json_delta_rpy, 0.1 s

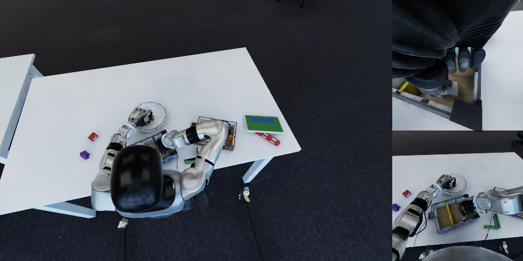R 211 -16 44, -44 3 -90, -76 -54 35, 8, tips -9 -86 129, -10 -107 128, 0 -81 80, 14 -82 76, 29 -85 72. L 430 46 26, 35 -49 -80, 77 -34 54, 34, tips -7 70 135, -10 116 133, 0 80 79, 14 84 74, 31 84 74. Camera -142 -125 831, 50 -6 -87, -14 -99 0

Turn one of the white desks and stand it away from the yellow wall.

{"right": {"position": {"x": 0.2, "y": -1.0, "z": 10.1}, "rotation": {"roll": -0.5, "pitch": 0.0, "yaw": -0.5}, "grip": 0.00}, "left": {"grip": 0.44}}
